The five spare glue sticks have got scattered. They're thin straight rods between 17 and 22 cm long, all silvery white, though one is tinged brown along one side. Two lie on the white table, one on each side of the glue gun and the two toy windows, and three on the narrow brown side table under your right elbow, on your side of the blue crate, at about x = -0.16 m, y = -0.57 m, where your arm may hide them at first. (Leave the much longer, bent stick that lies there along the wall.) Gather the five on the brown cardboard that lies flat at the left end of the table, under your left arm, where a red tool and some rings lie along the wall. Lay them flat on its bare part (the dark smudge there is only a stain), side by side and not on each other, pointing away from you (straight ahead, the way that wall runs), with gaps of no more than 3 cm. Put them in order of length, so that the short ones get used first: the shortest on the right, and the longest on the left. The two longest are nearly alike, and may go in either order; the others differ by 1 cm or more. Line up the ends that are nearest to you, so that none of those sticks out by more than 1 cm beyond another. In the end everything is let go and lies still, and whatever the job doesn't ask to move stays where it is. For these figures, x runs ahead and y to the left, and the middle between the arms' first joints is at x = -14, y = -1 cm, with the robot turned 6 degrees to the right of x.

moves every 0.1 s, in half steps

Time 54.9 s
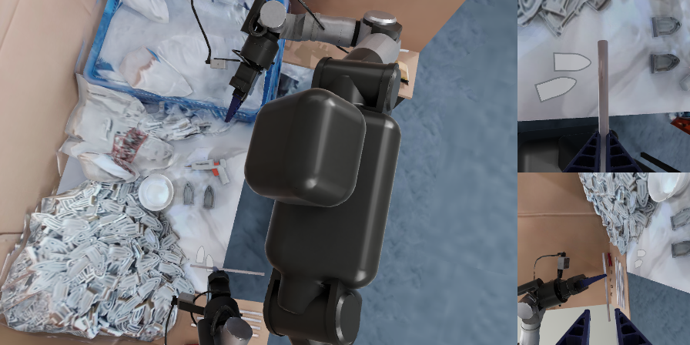C580 R477750327449530419507595530021e571720370 L466788224473581552511449585006e539713160

L503552372459498504494
L499550371457500504494
L496550370455500503494
L491548373453502504494
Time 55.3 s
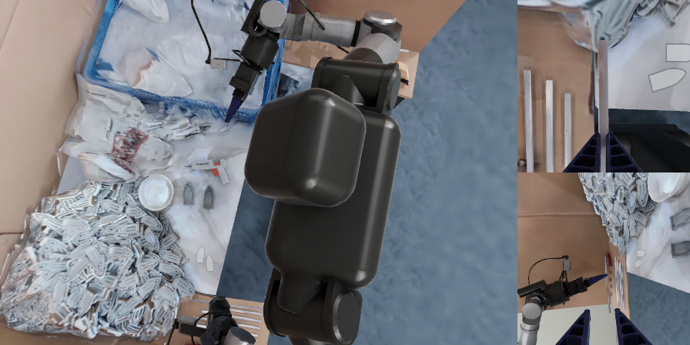C580 R477750327449530419507595530021e571720370 L464798197469592523513480597006e540709158

L489548374453504504494
L489542395459504502494
L491536409465502500494
L495526441477502501494
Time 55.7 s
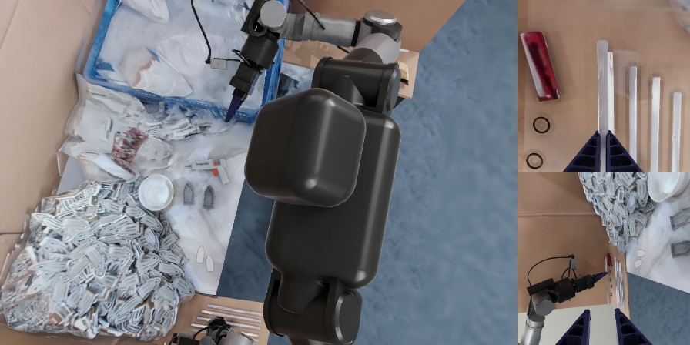C580 R477750327449530419507595530021e571720370 L461805176467594498516508598006e538711159

L499516463487500500494
L501508481494500500494
L502504493
L503504497
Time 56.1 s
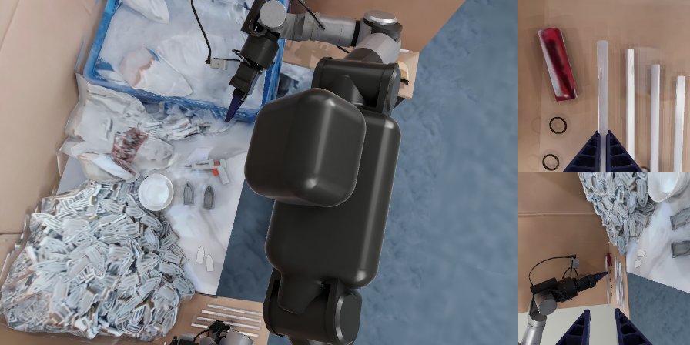C580 R477750327449530419507595530021e571720370 L461807173467594494516512598006e538712159

L503502497
L501502498
L501502498
hold
L501512498
L499524498
L500528500
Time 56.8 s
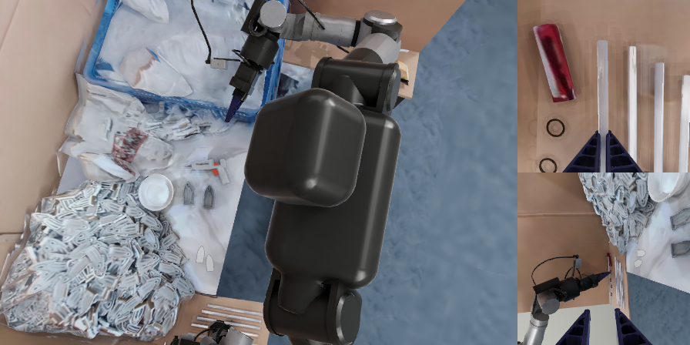C580 R477750327449530419507595530021e571720370 L461810172467594494516512598006e538714160

L498528501
L500522500
L500516500
L500510500
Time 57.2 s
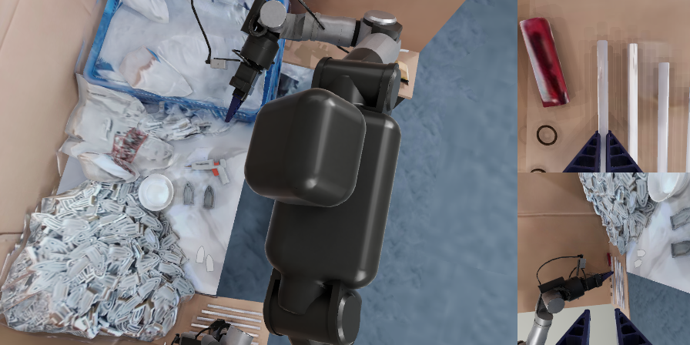C580 R477750327449530419507595530021e571720370 L461814172467594494516512598006e537716161

L498506501
hold
hold
hold
hold
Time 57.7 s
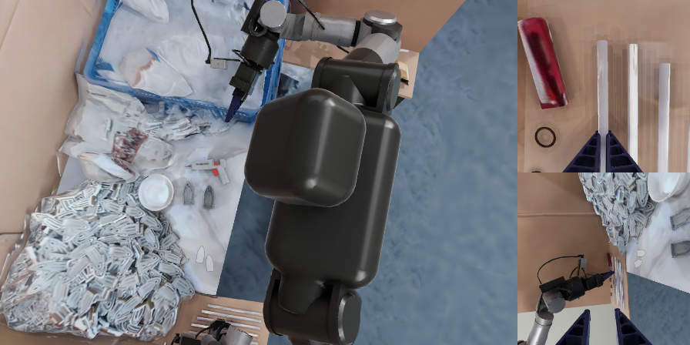C580 R477750327449530419507595530021e571720370 L461815172467594494516512598006e537716161

L500500500500500500514
L500500500500500500507
hold
hold
